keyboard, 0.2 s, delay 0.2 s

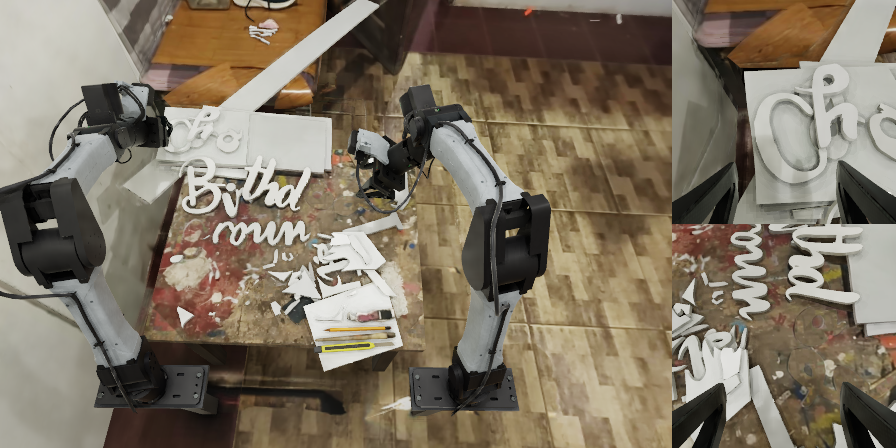R 68 714 499, -64 76 5, 9 1 100, 72. L -417 742 666, 7 66 75, 100 0 -9, 62. Camera 883, 1 88 48, 100 -1 0

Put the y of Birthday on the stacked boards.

L> a5 r2 s3 x1
